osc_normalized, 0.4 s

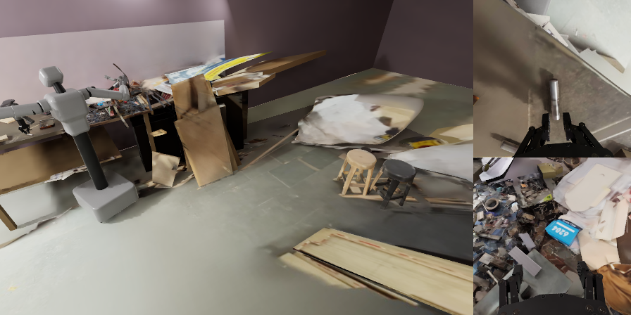R 359 -543 144, 72 40 -57, 48 -88 -1, 72. L 287 311 25, 0 1 -100, -44 90 1, 19. Camera -2399 723 1097, 49 -66 -57, -80 -60 0

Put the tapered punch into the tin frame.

[0.000, 0.000, 0.000, 0.000, 0.000, 0.000, -1.00, -0.055, -0.021, -0.057, 0.000, 0.000, 0.000, 0.45]
